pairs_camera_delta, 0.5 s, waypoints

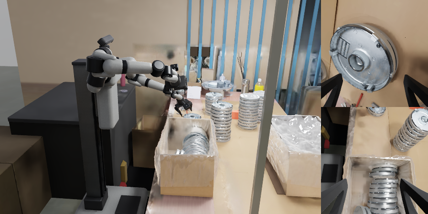R 94 -92 1596, 20 42 89, 98 -12 -16, 70. L 196 43 2236, 40 81 43, -86 49 -13, 81. Camera 889, 0 -94 -34

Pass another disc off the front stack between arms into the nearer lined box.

R: position x=+0 y=+0 z=+0 grip=+1 | L: position x=+2 y=-3 z=+4 rotation rx=+0.7 ry=-0.1 rz=-0.5 grip=+2
